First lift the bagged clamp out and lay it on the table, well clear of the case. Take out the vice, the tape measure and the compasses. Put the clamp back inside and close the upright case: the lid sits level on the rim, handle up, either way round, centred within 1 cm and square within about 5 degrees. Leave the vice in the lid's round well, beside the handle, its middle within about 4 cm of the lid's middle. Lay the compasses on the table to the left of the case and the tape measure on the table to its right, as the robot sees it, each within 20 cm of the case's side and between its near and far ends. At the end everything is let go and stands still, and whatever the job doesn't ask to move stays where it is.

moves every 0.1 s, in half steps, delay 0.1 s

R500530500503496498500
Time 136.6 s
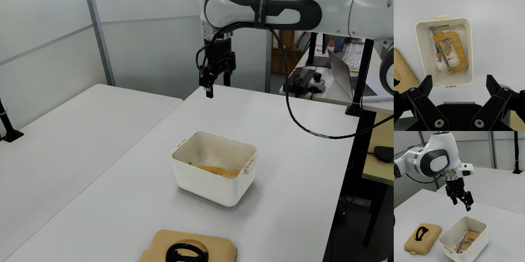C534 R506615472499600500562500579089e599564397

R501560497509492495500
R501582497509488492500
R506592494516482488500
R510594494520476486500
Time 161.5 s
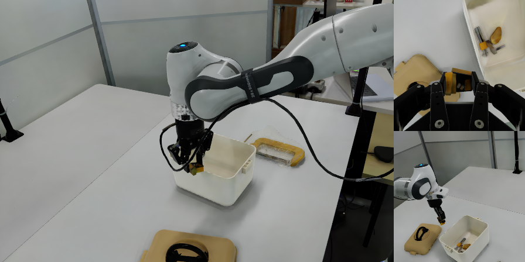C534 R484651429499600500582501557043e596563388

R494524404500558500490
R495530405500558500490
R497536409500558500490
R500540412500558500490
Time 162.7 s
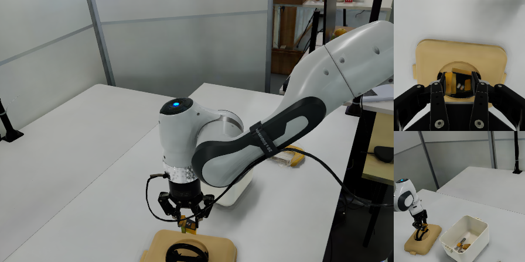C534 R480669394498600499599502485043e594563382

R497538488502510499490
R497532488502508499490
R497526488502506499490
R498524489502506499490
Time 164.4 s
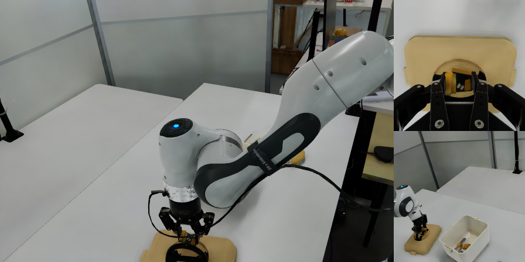C534 R479679390499600500598501479043e590565382

R500500504
hold
hold
hold
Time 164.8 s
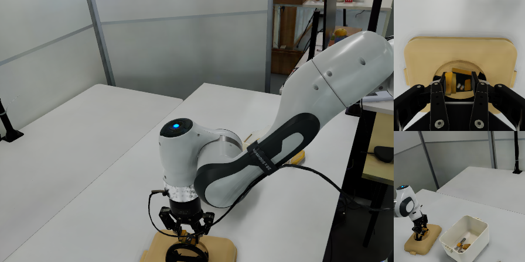C534 R479679390499600500598501478043e590565383

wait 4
R498508492500504500490
R499514487500506500490
R498516485500508500490
R499514482
R498512480
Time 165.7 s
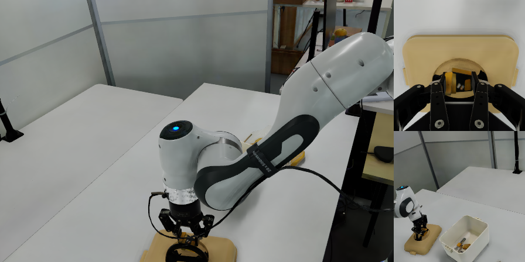C534 R479680389499600500597501477043e589565383

R497508483
R499508487
R499510491
R500514493
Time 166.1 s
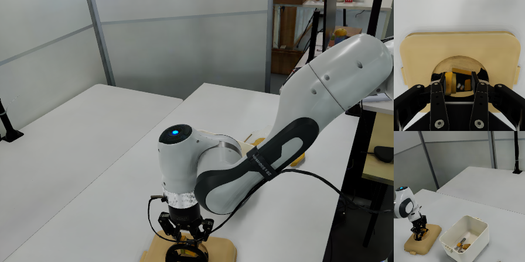C534 R479681387499600500597501476043e589565383

R500520496
R501522497
R501518497
R501512497
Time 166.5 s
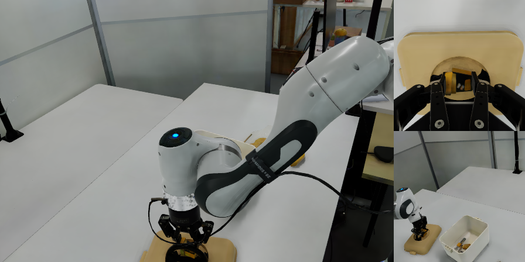C534 R479683387499600500597501476043e588566383

R501506497
R502502496
R502502496
R503504498
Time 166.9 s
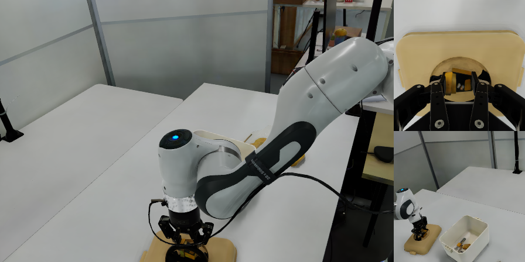C534 R479684387498600500597501475043e587566383

R503504501
R503504501
R504502502
R504502502
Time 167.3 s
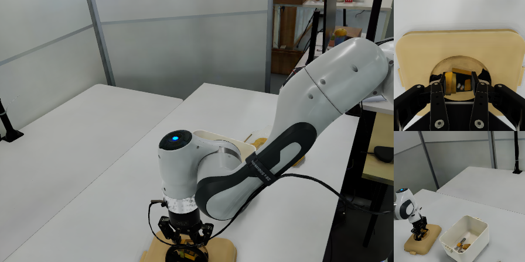C534 R478684386498600500597502475043e587566383

R504502502
R504502502
R503502501
R503502501500500500514
R503500501500500500513
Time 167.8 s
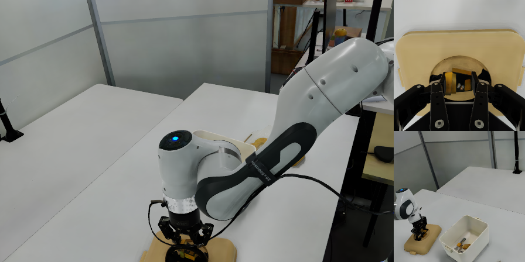C534 R478684386498600500597502475043e587566382

R503500501500500500513
R503496501500500500509
R498454504
R495414507
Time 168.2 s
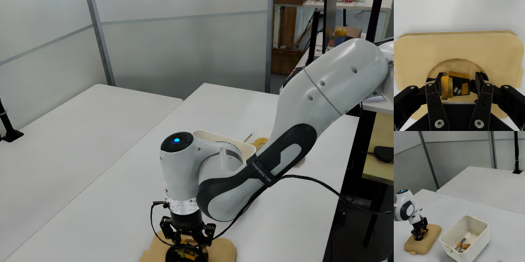C534 R480685387499600500597501475056e588566382

R503378524
R512356540
R525362566
R533376585496496498500
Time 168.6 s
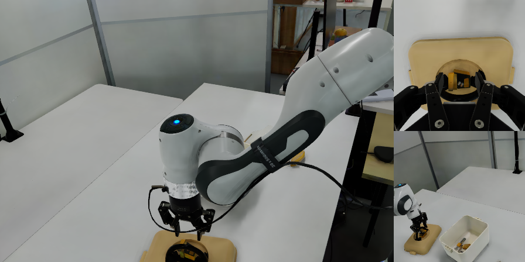C534 R480673392498600502596503473056e593564382

R536406590495494499492
R533428585494494497492
R528444572492494498492
R525452566492490498500
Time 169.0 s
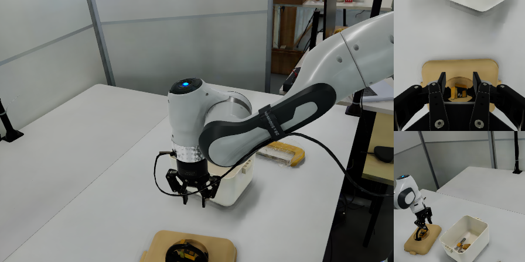C534 R485661407498600504596503473048e600561382

R525452566492486498500
R524452565492484498500
R526454568492484498500
R525456571492482498500
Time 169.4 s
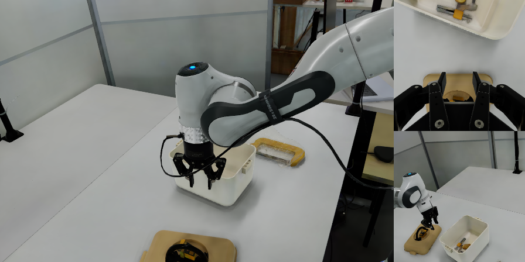C534 R490657420498600504597502477048e602560384

R523460567492482498500
R523464570492482498500
R524470572492480498500
R520472569493482500500
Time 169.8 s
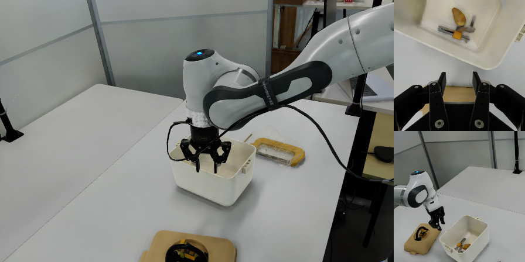C534 R494655433499600504599501483048e603560386

R516488572493482500500
R512504572492480498500
R507514568492480498500
R496536560493480500500
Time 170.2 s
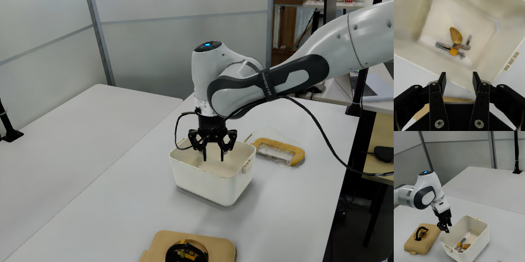C534 R500655445500600503599500490048e603561388

R486552555494482501500
R481560546492482502500
R478570538492482502500
R477574532492482502500
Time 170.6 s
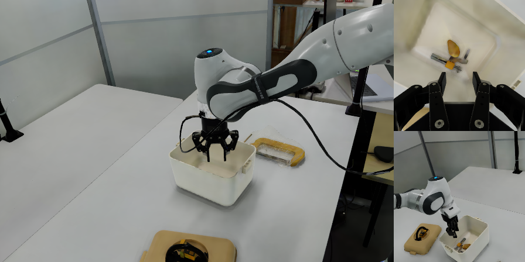C534 R502664453501600503600499497048e599563392

R477572528495482503500
R478550518495486503500
R481542511495488503500
R482532508496490505500
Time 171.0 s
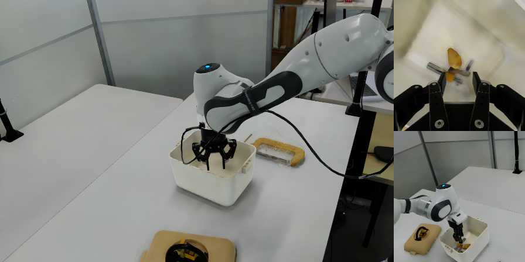C534 R501676457502600502600498503048e594565396

R483528507496490505500
R485524506496492505500
R487520505495492503500
R487516505495494503500
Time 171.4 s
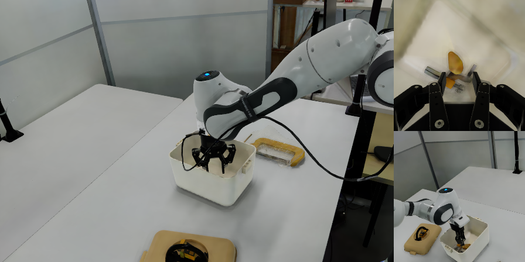C534 R500681458502600502600498505048e591567397

R487514505496494505500
R487512505496494505500
R487512505496494505500
R487510505495494503500
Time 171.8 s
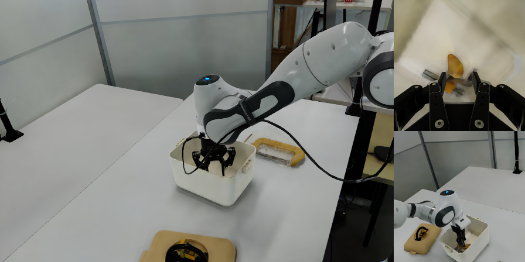C534 R500684459502600502600498506048e590568398

R488504503495494503500
R485498502496494505500
R485494502496494505500
R485492502496496505500
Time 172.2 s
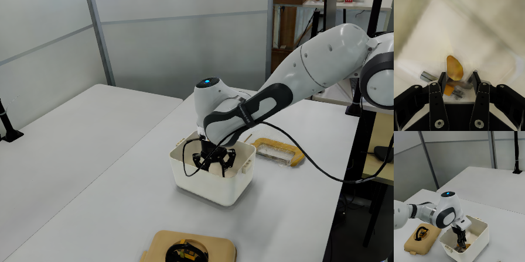C534 R500686459502600502600497507048e589568399

R487492501496496505500
R487492501495496503500
R489492502
R491494501
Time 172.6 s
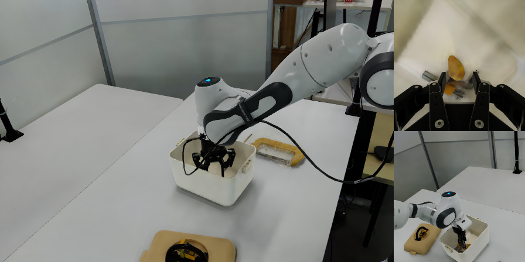C534 R500686459501600501600499508048e589568399

R494498497
R497500495
R500502496
hold
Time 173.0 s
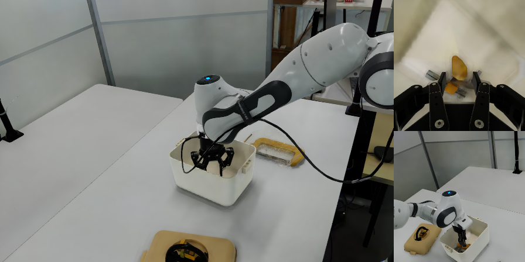C534 R498685459500600500600500509048e589568399

hold
hold
hold
hold
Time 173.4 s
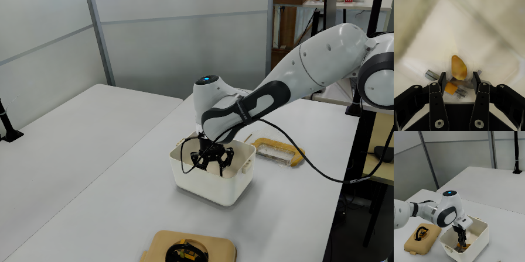C534 R498685459501600500600499509048e589569399

hold
R500510500
R500522500
R500530500
R500534500
R497532502
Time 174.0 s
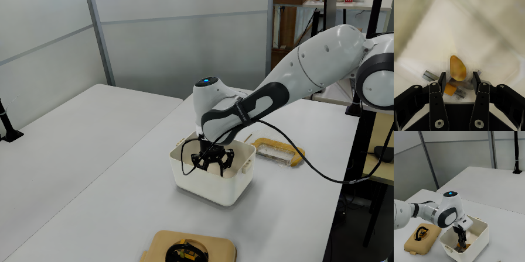C534 R499687459502600499600498509048e588569400

R495530503
R495526503
R495524503503502505500
R497522502503502505500
